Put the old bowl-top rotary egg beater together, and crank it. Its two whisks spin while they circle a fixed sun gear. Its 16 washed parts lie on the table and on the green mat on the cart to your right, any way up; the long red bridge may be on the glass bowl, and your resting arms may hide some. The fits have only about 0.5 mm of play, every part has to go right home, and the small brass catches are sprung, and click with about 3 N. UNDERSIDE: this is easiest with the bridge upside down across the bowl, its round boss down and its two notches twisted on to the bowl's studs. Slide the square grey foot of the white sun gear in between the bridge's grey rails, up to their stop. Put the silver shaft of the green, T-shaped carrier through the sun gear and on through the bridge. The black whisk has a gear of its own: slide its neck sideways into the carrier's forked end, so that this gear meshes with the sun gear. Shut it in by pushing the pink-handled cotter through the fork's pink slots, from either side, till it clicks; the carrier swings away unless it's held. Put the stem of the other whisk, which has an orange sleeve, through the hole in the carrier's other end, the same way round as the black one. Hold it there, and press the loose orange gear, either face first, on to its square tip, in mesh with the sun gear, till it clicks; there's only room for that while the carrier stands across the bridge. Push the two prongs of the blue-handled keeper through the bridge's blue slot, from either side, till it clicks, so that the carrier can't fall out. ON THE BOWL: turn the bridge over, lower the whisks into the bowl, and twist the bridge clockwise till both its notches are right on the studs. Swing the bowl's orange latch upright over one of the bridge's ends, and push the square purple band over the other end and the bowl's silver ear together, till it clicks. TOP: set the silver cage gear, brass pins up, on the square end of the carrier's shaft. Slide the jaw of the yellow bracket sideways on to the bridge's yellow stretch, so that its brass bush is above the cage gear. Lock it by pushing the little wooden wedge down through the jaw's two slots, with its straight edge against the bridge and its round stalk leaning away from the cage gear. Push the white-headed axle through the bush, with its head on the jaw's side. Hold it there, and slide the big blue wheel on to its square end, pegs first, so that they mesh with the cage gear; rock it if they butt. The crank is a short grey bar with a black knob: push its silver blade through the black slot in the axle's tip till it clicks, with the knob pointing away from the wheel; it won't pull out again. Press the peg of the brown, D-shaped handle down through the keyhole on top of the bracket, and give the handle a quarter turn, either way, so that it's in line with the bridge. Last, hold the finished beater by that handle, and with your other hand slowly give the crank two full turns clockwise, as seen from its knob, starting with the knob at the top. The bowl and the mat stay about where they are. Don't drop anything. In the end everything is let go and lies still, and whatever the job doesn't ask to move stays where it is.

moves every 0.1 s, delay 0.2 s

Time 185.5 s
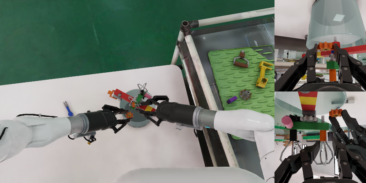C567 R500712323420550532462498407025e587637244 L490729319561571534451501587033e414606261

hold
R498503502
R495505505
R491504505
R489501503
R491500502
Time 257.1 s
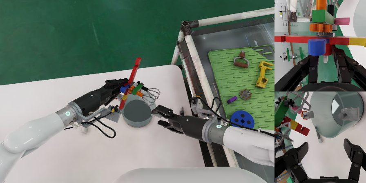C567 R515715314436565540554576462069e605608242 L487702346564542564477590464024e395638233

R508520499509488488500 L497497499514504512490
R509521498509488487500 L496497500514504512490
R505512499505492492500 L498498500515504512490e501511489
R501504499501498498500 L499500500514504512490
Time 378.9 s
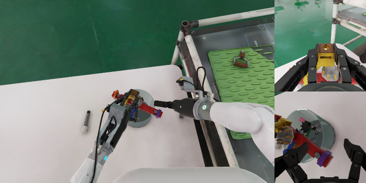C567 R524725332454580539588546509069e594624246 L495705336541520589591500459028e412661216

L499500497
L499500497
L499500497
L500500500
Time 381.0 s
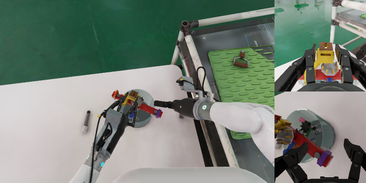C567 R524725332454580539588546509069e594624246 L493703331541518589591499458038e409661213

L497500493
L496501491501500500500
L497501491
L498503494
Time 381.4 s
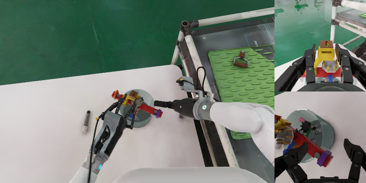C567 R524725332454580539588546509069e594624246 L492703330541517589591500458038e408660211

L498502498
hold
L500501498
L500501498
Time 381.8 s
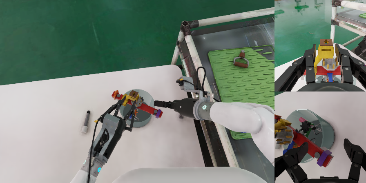C567 R524725332454580539588546509069e594624246 L491703328541516590591500458038e407661210

hold
hold
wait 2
R506488502503494495460
R512477504505489489460
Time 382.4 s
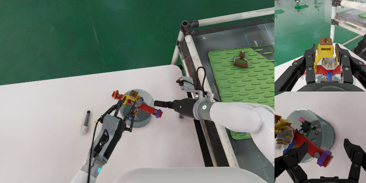C567 R524725332454580539588546509069e594623246 L491703328541517589591500458038e407661210

R516468508506487487466
R518469508506487486485
R520470507505487486494
R520470506506487486500
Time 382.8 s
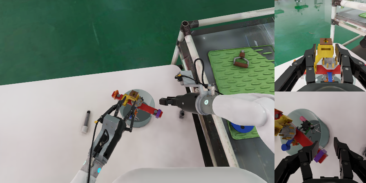C567 R527716333460583538591533525029e595616249 L491703328541517589591500458038e407661210

R520470507506488486500
R522472505506487486500
R526472507506488485500
R525473506505488485500
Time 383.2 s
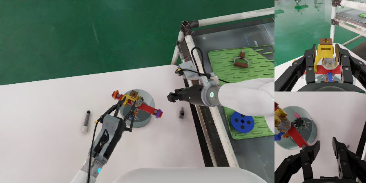C567 R535705336469587539589512544025e595606252 L491703328541517589591500458038e407661210

R529475506505488485500
R529476506506489486500
R533480506505489485500
R537482506505490485500
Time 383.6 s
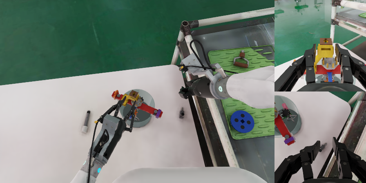C567 R545694338480589541580490559025e595598252 L491703328541517589591500458038e407661210

R524489505503494491500
R525491504503494491500
R532490505503492487500
R526491504503494490500
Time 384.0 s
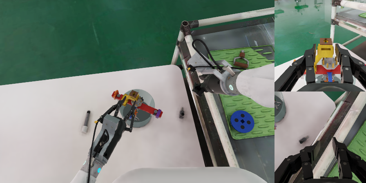C567 R557688341490589545567472569025e596593251 L491703328541517589591500458038e407661210

R525493505503493490500e505501496
R533494505503491487500e506502495
R526496503502495491500
R525501503501494491500
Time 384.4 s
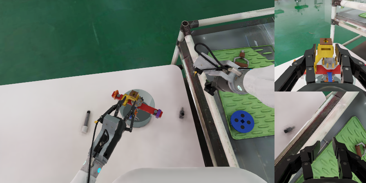C567 R567685343498587548554460574025e598591250 L491703328541517589591500458038e407661210

R531503505502490487500
R539506507503489485500
R537510505502489485500
R536513504501489485500
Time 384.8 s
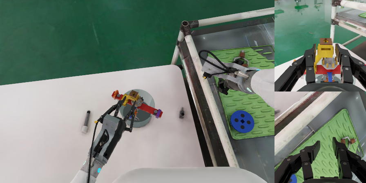C567 R578685345507585552537450578025e600592249 L491703328541517589591500458038e407661210

R535513504501489485500
R536514504501489485500
R536514503501488485500
R535514502500488485500
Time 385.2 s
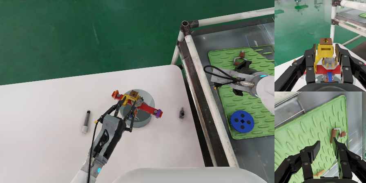C567 R592690348516582556512442581025e602595246 L491703328541517589591500458038e407661210

R535514501500488485500
R534513501500488485500
R535513499500488485500
R533512497500487486500
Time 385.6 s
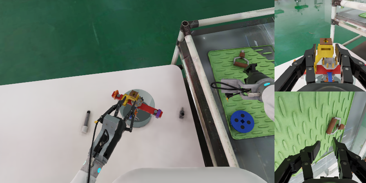C567 R605695350523577560485442580025e606599243 L491703328541517589591500458038e407661210

R533511496500487486500
R533510494499488486500
R531509493499487486500
R531508493499487486500
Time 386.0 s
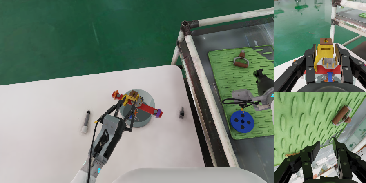C567 R617699349526571565458448574025e610602238 L491703328541517589591500458038e407661210

R532508491499487486500
R531507491498487486500
R530506491498487486500
R528505491498488486500
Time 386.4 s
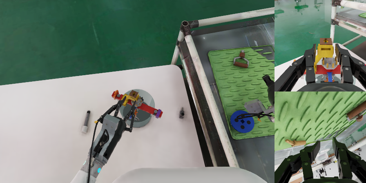C567 R629702348527566570435459564025e614604232 L491703328541517589591500458038e407661210

R527506490497487486500
R525505491496487487500
R524504492496488488500
R514502495498492492500
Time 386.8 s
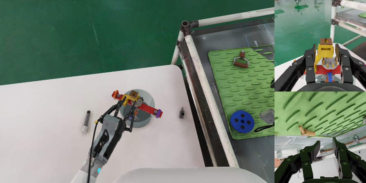C567 R640704345526563573416478549025e617605226 L491703328541517589591500458038e407661210

R511502497498492492500
R510505497497491491500e499496502
R512504497497492492500e499496503
R505503501497493494500
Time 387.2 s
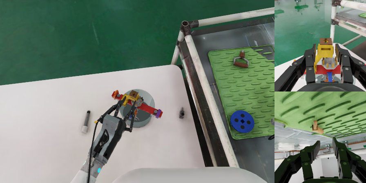C567 R645705344525562574409489540025e618605225 L491703328541517589591500458038e407661210

R501504505499496497500
R501506505499497497500
R501508503499497498500
R500506504499497498500
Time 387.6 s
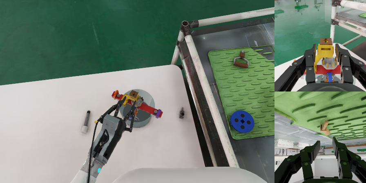C567 R649706344525562574406497534025e617605226 L491703328541517589591500458038e407661210

R500505502
R499502501
R498501500
hold
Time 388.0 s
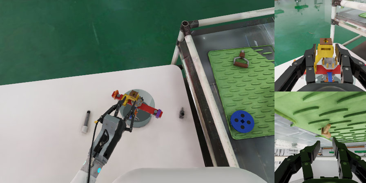C567 R649708345524563574405500531025e616607227 L491703328541517589591500458038e407661210

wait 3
R495497492498505501492
R491495486496509501492
R491493491497508501494
R493493494498508501500
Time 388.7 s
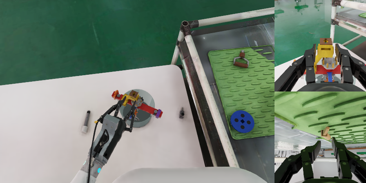C567 R648708342527565571406500535021e616604229 L491703328541517589591500458038e407661210

R495496492497509501500
R493497493497508501500e487482519
R495496498498505500500
R498500502499502500500
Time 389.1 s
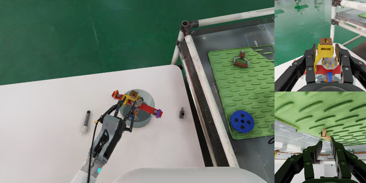C567 R645707338534568565411500546018e613596234 L491703328541517589591500458038e407661210

R501504503500502500500
R503507502499503500500
R502508503
R501505504
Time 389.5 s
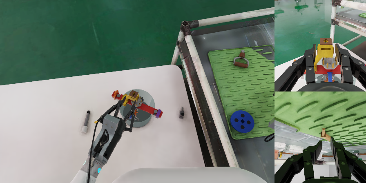C567 R645708339537569562414500551018e609594239 L491703328541517589591500458038e407661210

R500504500
hold
hold
hold
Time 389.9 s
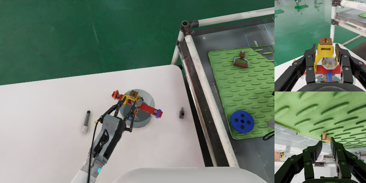C567 R645709339537569561414501551018e608595241 L491703328541517589591500458038e407661210

R502502500500502501500
R504504501
R505507503
R504508504
R503508504
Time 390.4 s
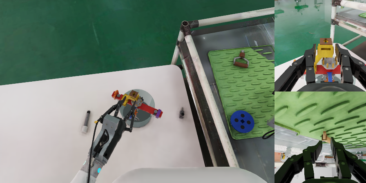C567 R647710340538570561415500553018e607596242 L491703328541517589591500458038e407661210

R501505503
R502504502
R502505504
R503506504
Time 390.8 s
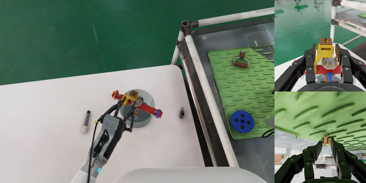C567 R647712342538570561415500553018e606598243 L491703328541517589591500458038e407661210

R502507504
R502504502
R500502500
hold
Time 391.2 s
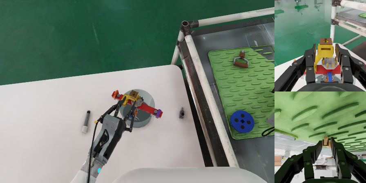C567 R649714343538570561415500553018e604600244 L491703328541517589591500458038e407661210

hold
R500501499500500500483
R500501499500500500483
R501500499500500500491
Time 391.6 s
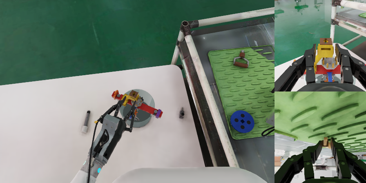C567 R648714344538570561415500553014e604600245 L491703328541517589591500458038e407661210

hold
hold
hold
hold
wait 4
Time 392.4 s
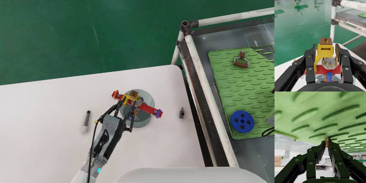C567 R649714343538570561415500553005e605600244 L491703328541517589591500458038e407660209

hold
R497488502501498500496 L494498487502500499500
R495475502501495500496 L487495474504501498500
R500478503502496500496 L491500478503501500500
R491485505504491499496 L493497489503507505486
R475489507504485499496 L494490493505513507486
R469489506504483499496e520507471 L490486499505515509490
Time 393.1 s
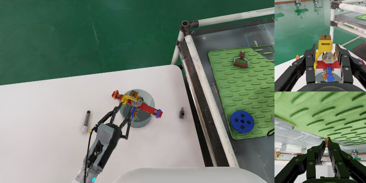C567 R645706345532568566410499544005e609596239 L489702320545513588589501454034e401657207

R470489505505484499496 L493485503503515509500
R475495503503488499496 L495487504502511506500
R476495501502490499496 L495488505500510506500
R469492504503488499496 L498490504498512506500
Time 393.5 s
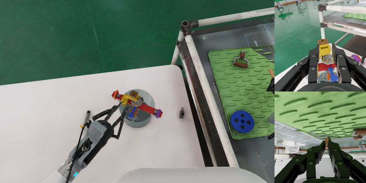C567 R634703348519563575403499525005e616599230 L486696320559514580579510440025e391646213

R466493505503487499496 L494486508499511507500
R469494503502488499496 L495489507498510508500
R467492503502488499496 L496490507496509508500
R464491504502487499496 L496486508497509508500
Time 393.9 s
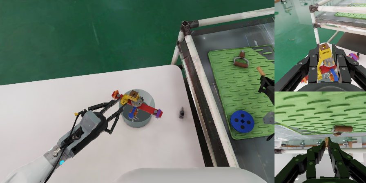C567 R620699349505560580400500507005e618602224 L485692321570522568567512427025e384631222

R478496502501492499496 L497491506499506506500
R479495501501493499496 L496493507499505507500
R471492502501490498496 L496494506496506508500
R462490503502488499496 L496485511497507510500
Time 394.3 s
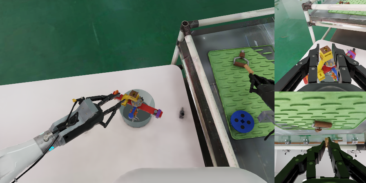C567 R610697350496558581400501494005e619603222 L484688323574530561560513421025e381619229

R475492503501492499496 L498490508499505508500
R476494502501492499496 L499491508500504508500
R469492503501490498496 L497492508497503510500
R461490503501488498496 L498484513498504511500
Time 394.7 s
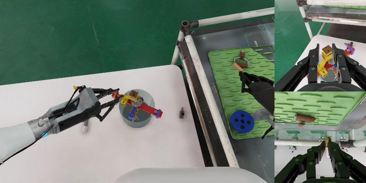C567 R599694351487557581402504481005e619603222 L483684325574541553553514416025e383604236

R472493502501491499496 L500488509500504508500
R473493502501492499496 L499491509501503509500
R469492501500491497496 L499491509500503511500
R460490502500488497496 L501485514501503512500
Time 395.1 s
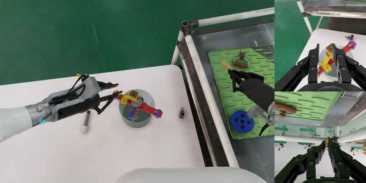C567 R587690352477556579405506468005e619603224 L482681329570552549548517414025e388590243

R471491503501491498496e498503504 L501491510502503508500
R474493502501492498496e498504503 L501495510503503508500
R470495499501489495496 L501499509502504510500
R461494499500488496496 L504495512503505511500
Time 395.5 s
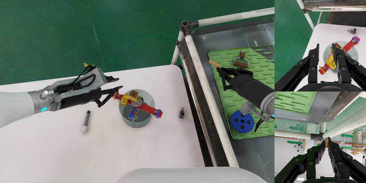C567 R574687352469557576411510456005e617601227 L482678332564561546541523412025e397576248

R472494501500492497496 L503496508503504507500
R473496500500492497496 L506502506502502503500
R467497498500490496496 L508508508501502502500
R459496498500488495496 L511512509
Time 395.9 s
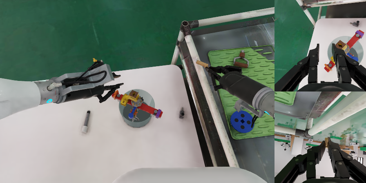C567 R564685351462558572417513446005e615599230 L483677335561566545535529411025e404571251

R471496499501492497496e494500509 L509508505
R471497498501492497496e494501508 L504504501
R468500495500490495496
R460499495500488495496
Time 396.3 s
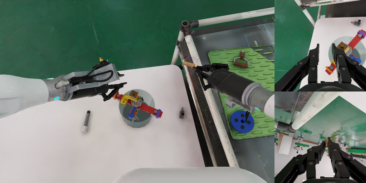C567 R551684351457560568425518436005e613598235 L486680337560567544533530410025e407573254

R470497498501491497496
R472499497501492496496
R468498497501491495496
R459497495501488494496
